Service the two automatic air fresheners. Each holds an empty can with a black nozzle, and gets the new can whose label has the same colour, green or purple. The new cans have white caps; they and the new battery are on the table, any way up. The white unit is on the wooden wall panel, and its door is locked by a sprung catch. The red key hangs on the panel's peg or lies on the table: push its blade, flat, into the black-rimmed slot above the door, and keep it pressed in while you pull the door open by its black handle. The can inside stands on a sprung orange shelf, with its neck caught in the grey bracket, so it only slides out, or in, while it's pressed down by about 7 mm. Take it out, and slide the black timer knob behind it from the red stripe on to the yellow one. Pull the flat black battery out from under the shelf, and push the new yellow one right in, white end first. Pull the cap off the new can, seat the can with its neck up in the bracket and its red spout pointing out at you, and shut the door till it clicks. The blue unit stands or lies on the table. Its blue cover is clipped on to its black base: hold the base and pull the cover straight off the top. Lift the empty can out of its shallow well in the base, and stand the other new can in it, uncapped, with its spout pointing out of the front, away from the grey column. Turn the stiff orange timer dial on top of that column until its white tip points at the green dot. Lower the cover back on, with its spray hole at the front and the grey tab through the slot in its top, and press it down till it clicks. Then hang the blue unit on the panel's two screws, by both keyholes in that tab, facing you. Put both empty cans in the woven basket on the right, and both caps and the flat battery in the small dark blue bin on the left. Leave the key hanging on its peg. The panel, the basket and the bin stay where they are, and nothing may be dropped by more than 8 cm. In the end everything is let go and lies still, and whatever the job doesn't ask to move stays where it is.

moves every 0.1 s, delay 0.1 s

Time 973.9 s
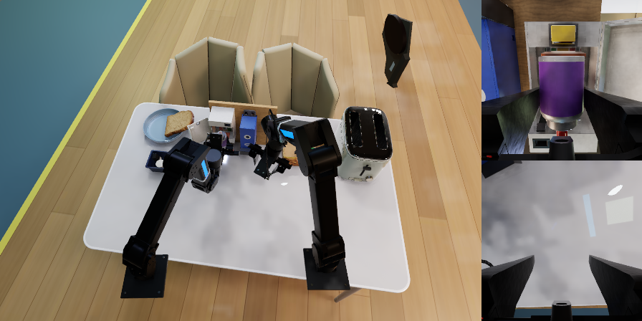C558 R519737389478597496586518453069 L477739430513514598401499513047

L501507510491500501490
L501506511490500502490
L501507510490501502490
L500508505493501501490
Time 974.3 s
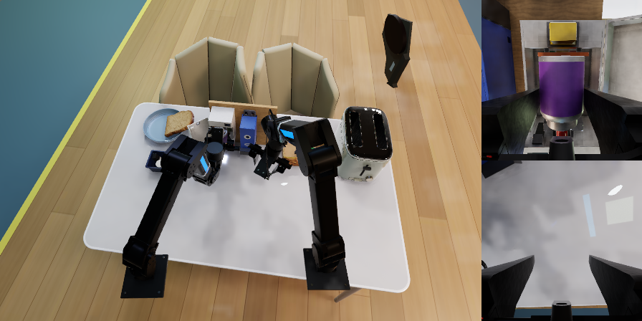C558 R519737389478597496586518453069 L478739435512523597401499513047

L501508504495501501490
L501507505496500501490
L501506506
L500508504
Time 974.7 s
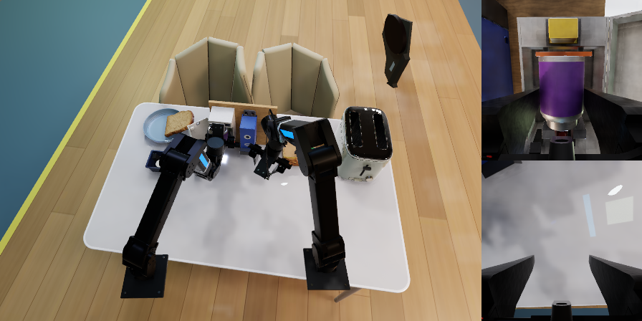C558 R519737389478597496586518453069 L478739438513525596401499513047

L500507504
L500507505
L500507504
L500508501
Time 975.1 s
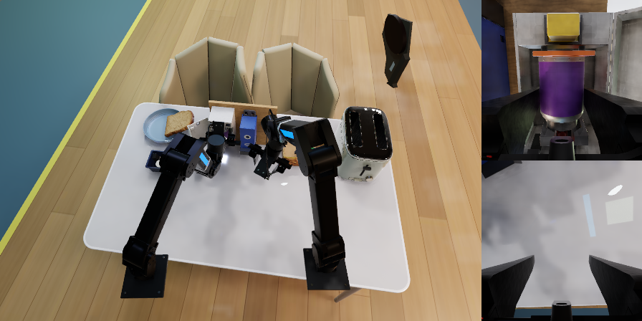C558 R519737389478597496586518453069 L479739440512525596401499513047

L500507501
L500507501
L500507500
L500507500
L500507501
L500507501
L500506500
L500506500
L500506501
L500504500
L500501500
L500500499
L500498499
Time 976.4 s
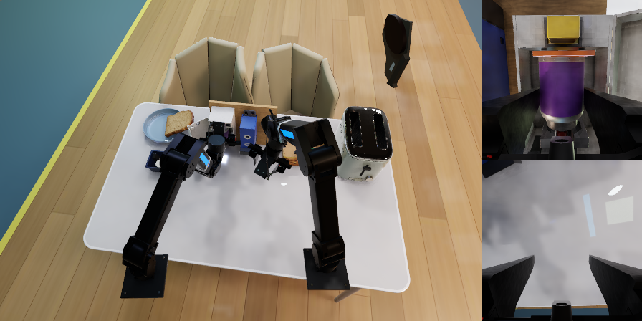C558 R519737389478597496586518453069 L479739440512526596401499513047

L499496499
L500494498
L500493499
L501493499
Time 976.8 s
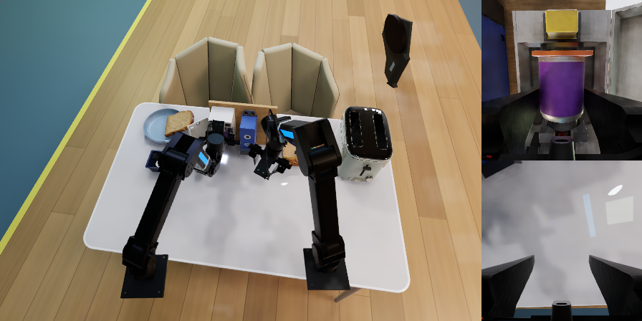C558 R519737389478597496586518453069 L478738440512527596401499513047

L501496499
L501496500
L501496500
L501496500
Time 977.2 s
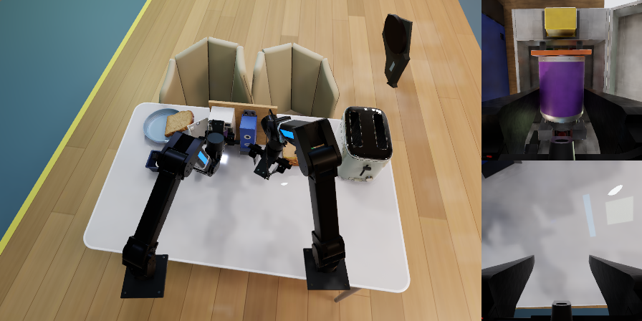C558 R519737389477597496586518453069 L478738439512528595401498513047

L501496500
L502496500
L501496501
L500496501
L501496501
L501496501
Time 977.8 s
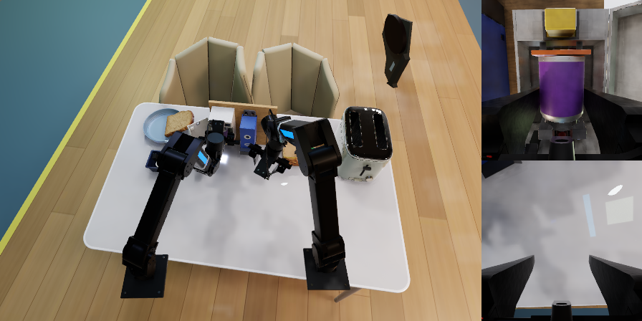C558 R519737389477597496586518453069 L478738439512529595401498513047

L500496501
L500497501
L500496501502500499518
L500496501502500499518
L501497501501500499514
L499510498497500501500
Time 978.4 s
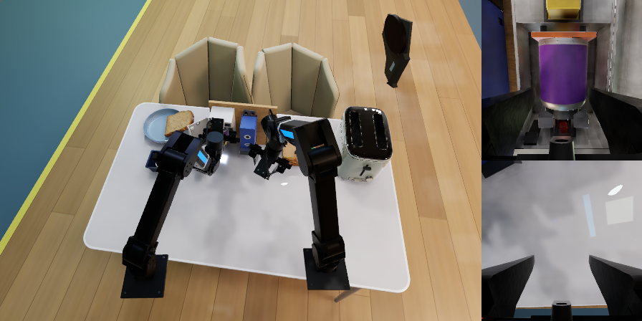C558 R519737389477597496586518453069 L479733440513523596401500513063

L498513497496500502500
L499510497497500501500
L499508498
L498504484
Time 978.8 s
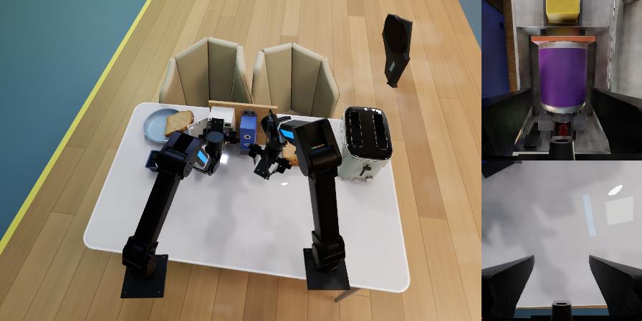C558 R519737389477597496586518453069 L478735440513526596401499513063

L496500469
L497493470
L500470476501505501500
L499455477499508503500
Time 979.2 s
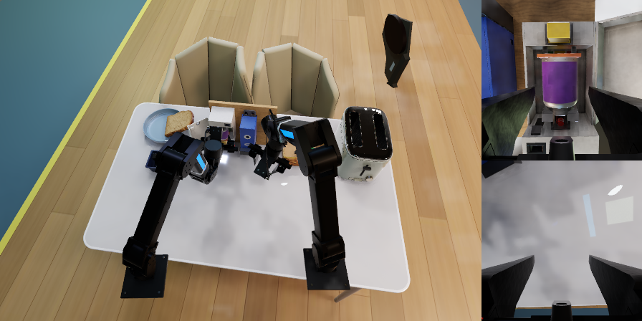C558 R519737389477597496586518453069 L476736428513530594401498515063

L500441481497512505489
L498441482495514507489
L494448484493515508488
L491454484492516508493
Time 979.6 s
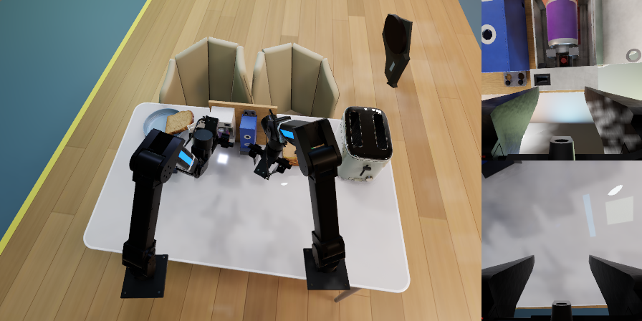C558 R519737389477597496586518453069 L475711422526535590405493530050

L484466487492518507487
L478473490492519506490
L471485496493519504485
L470490500495520503489
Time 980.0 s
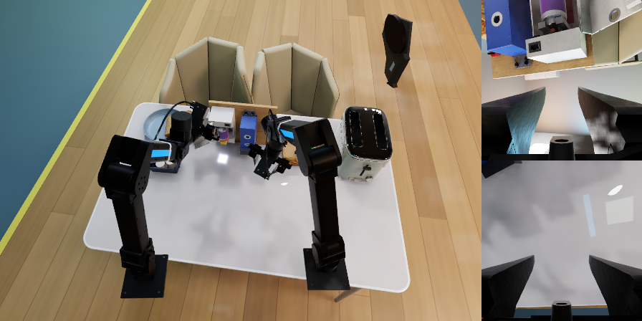C558 R519737389477597496586518453069 L467701419539544581412490547035

L476496500496517502495
L476496500498517500489
L474496501498518498489
L473495502499516498494
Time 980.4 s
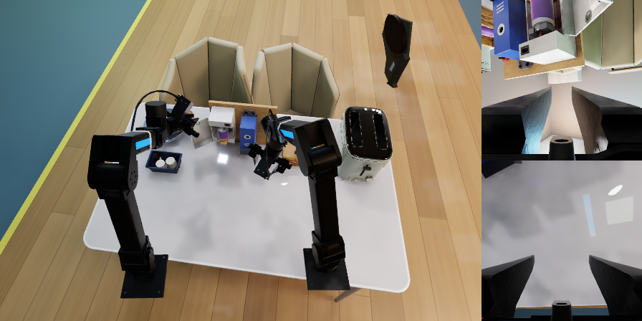C558 R519737389477597496586518453069 L453698421555548568425493566017

L473500503500516496490
L474505504501519494491
L483506501501515495500
L489514502502512495500
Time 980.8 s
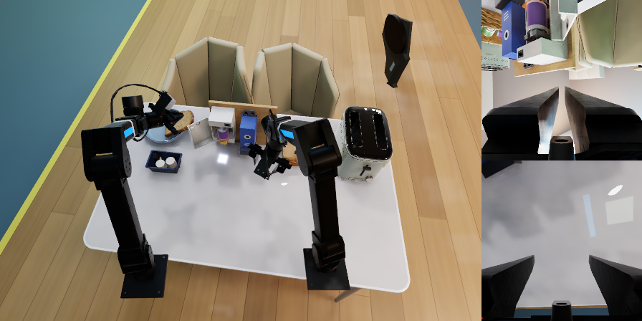C558 R519737389477597496586518453069 L442700424567546559436496577007

L496521507504512494500
L495523506503510494500
L495524506503508494500
L499525509504508493500
